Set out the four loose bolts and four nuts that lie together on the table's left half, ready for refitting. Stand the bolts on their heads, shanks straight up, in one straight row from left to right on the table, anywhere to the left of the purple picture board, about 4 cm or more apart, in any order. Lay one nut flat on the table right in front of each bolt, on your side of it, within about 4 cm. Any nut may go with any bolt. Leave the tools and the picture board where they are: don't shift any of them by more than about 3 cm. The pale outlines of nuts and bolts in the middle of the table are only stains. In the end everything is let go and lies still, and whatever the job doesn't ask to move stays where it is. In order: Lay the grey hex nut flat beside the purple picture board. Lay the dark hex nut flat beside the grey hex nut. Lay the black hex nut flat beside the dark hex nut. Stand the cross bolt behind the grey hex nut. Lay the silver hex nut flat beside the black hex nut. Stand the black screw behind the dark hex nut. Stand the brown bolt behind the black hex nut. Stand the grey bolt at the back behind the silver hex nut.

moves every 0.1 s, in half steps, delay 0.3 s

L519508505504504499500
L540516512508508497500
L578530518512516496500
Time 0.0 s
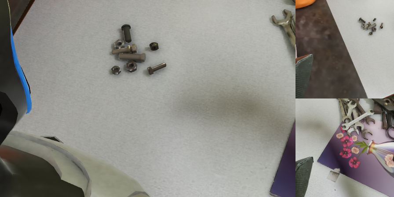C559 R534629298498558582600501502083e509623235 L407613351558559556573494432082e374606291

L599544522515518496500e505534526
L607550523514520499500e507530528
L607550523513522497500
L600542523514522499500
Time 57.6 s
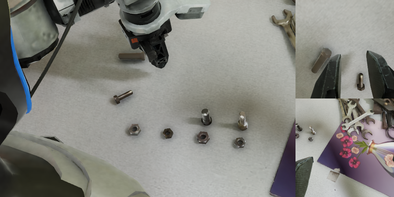C559 R534629298498558582600501502083e509623235 L473671363499600498543499410023e446612342

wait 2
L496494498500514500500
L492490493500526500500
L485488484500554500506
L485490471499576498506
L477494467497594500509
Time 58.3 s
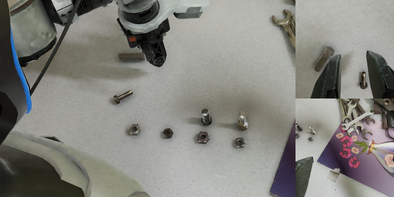C559 R534629298498558582600501502083e509623235 L473670364499600499541500409023e445611342

L481500456494604499506
L475504459496606501508
L477508457496608501506
L475512461496606501508
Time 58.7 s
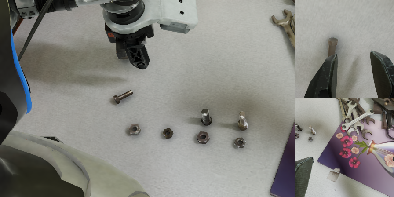C559 R534629298498558582600501502083e509623235 L468667362499600502497502400032e434607347

L476516463497606500505
L481520466496590498500
L485520474497574500500
L495514484497542500500
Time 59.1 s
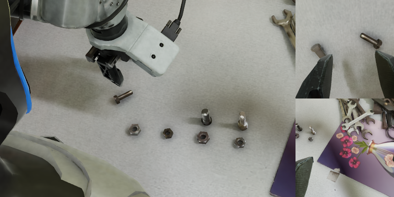C559 R534629298498558582600501502083e509623235 L463668357499600501439500421042e425601348

L501506492499520498500
L503500498
L504500499
L504500499
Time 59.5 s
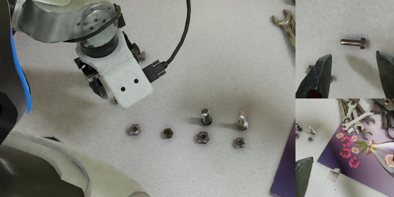C559 R534629298498558582600501502083e509623235 L460671353499600501414499450043e421599348

L504498499
L506500498
L504500499
hold
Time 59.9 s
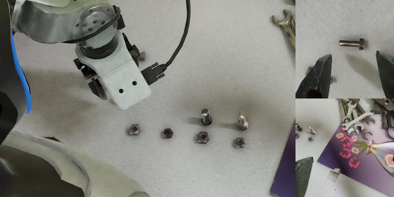C559 R534629298498558582600501502083e509623235 L459671353499600501413499451043e421599348

hold
hold
hold
L500516503
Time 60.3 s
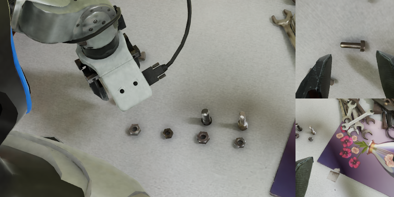C559 R534629298498558582600501502083e509623235 L460671352499600500413500452043e421600348

L499534506
L501536504
L498530501
L497516500
L497506502
L497502502
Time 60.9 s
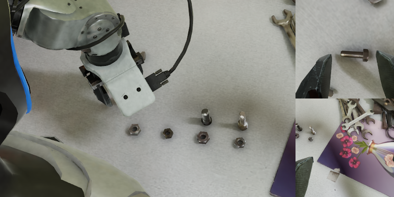C559 R534629298498558582600501502083e509623235 L461676352500600499413500451043e422603348

L497502502
L497500502501500502460
L497500502501500502460
L497500502501500502472
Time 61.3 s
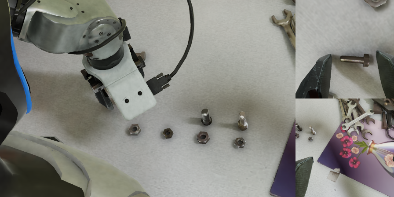C559 R534629298498558582600501502083e509623235 L461677352500600499412500452043e423603348

L498498501501500502472
L498476501500500500472
L498454501
L491454505497510500490
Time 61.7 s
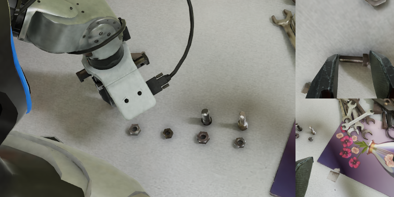C559 R534629298498558582600501502083e509623235 L460677352500600499412500452029e422603348

L485466504497524500490
L473486514497540500490
L462500523500552500490
L464516518497550500490
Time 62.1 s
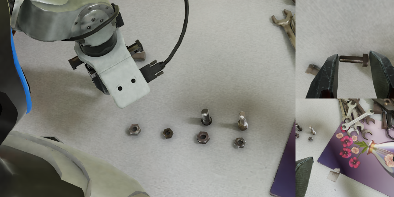C559 R534629298498558582600501502083e509623235 L459671354499600501412500452029e421599348

L466526519498542501490
L483532508498524501490e492524499
L491530505500510500490e497526500
L503518500
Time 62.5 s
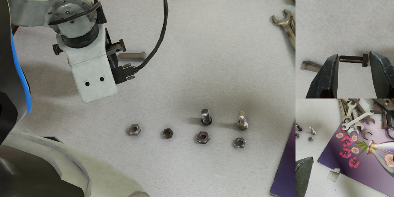C559 R534629298498558582600501502083e509623235 L453671357500600500402500478029e415598348

L508508504
L506504501
hold
hold
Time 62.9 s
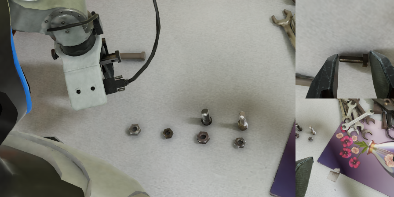C559 R534629298498558582600501502083e509623235 L451676358499600500401499486029e415601347

hold
L502498499499500498514
L502498499499500498513
L502498499499500498511
hold
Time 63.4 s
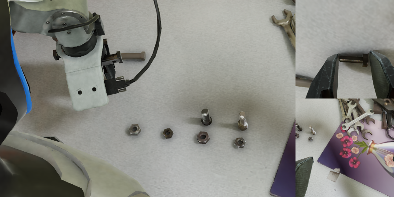C559 R534629298498558582600501502083e509623235 L451676358499600500401499486029e415602348

L500478500
L500456500
L502462499498484507500
L504482492497466512500
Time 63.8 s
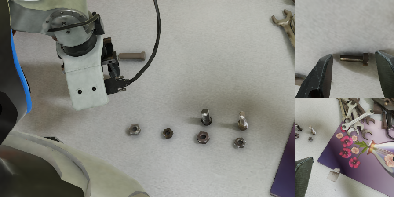C559 R534629298498558582600501502083e509623235 L451676358500600500401500486041e415601347

L503496495499440521493
L500496500503424526493
L501496502507414528492e545522505
L497496502511410530500e551526503
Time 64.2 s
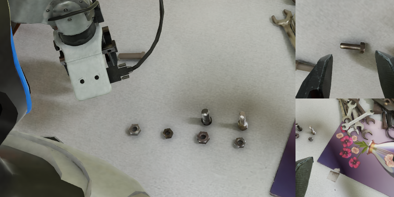C559 R534629298498558582600501502083e509623235 L451671359497600500402497478041e415599347

L497496502518408532494
L497494505522408534500
L492494506524408534494
L492494509528408536500
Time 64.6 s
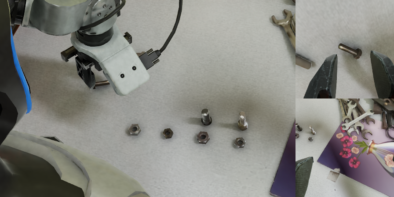C559 R534629298498558582600501502083e509623235 L452671358479598497428482433030e424603348

L489494509532414534494
L487496510534420534500
L483496511531436529500
L487494510525454521500
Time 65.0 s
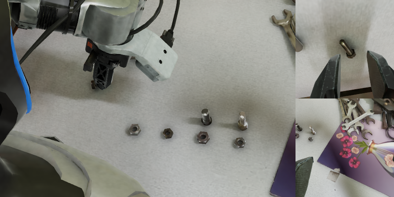C559 R534629298498558582600501502083e509623235 L453671357461592494474483405023e438607346

L484492515518472514500
L489494511509488508500e515496490
L490496510507496505500e509492495
L493496508
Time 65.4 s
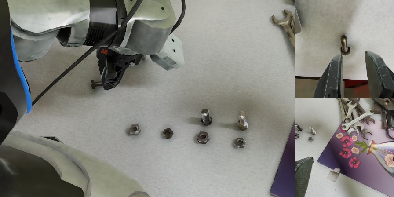C559 R534629298498558582600501502083e509623235 L453671357451587492510496401020e449611340

L495496509
L496494511
L496494511
L498496507
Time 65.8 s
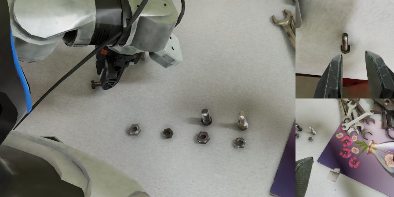C559 R534629298498558582600501502083e509623235 L452671357450586491514497401020e450611339

L498498504
hold
hold
hold
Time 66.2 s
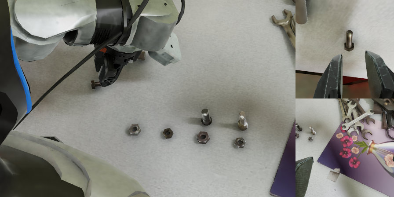C559 R534629298498558582600501502083e509623235 L452671358449586493513499401020e451611339

hold
L498518504
L496534511
L497536510
L499526506
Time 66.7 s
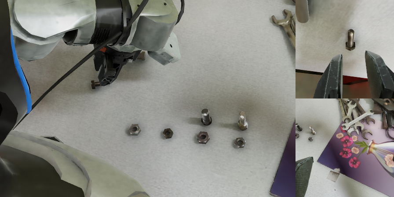C559 R534629298498558582600501502083e509623235 L452670358449586493513500401020e450610339

L500512503
L497506502
hold
L498502501
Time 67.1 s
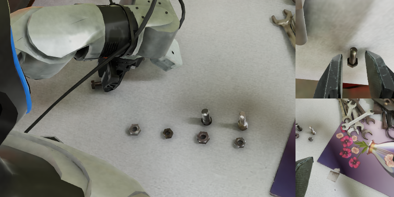C559 R534629298498558582600501502083e509623235 L452676359449586492514499401020e452616336

L500500500498502501480
L498500501498502501480
L497500500498502501492
L498500501500500500494
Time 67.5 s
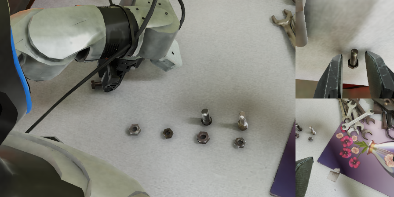C559 R534629298498558582600501502083e509623235 L451676359449586493514500401014e452616336

L500478500500500500494e501466512
L500454500500500500494e499444521
L502460486490502490494
L505482478481506482494
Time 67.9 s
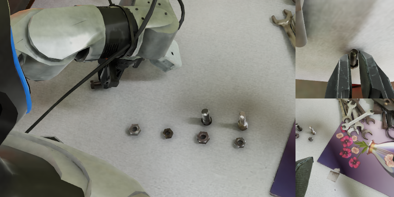C559 R534629298498558582600501502083e509623235 L451676360449586493513500401007e452615337

L533494464465516456494
L550490463458526437494
L559488459454532422494
L573490450455538413494
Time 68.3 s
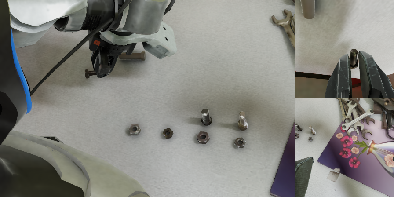C559 R534629298498558582600501502083e509623235 L451669359455589490511494401007e447606342

L577490449458538408494
L580488450463538404494
L578484457470534404494
L577480459474532403494
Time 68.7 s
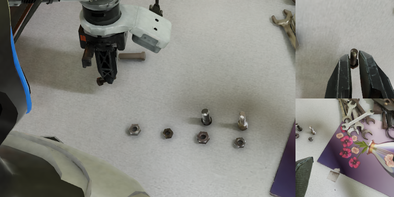C559 R534629298498558582600501502083e509623235 L457669355491595471489470405007e431603348

L576478463480526404494
L569476471484522406494e469574476
L562476479489516409494e485578471
L557476488495512413494
